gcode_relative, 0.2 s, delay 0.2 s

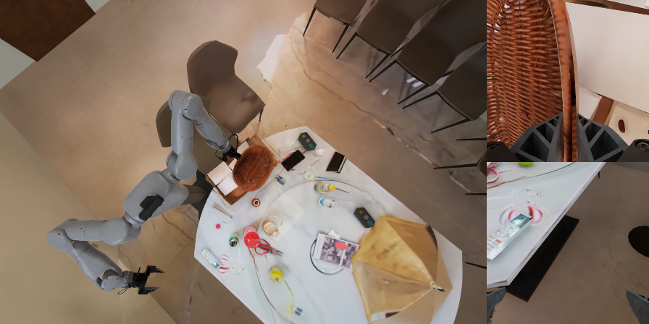R 261 -398 185, 76 31 -57, 39 -92 3, 82. L 155 437 141, 63 9 -77, -76 -12 -64, 7. Camera 313 286 1427, -10 11 -99, 76 64 0

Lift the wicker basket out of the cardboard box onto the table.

T2 G91 G1 X44.4 Y21.1 Z2.6 A0.2 B-0.1 C-1.0 S0.0
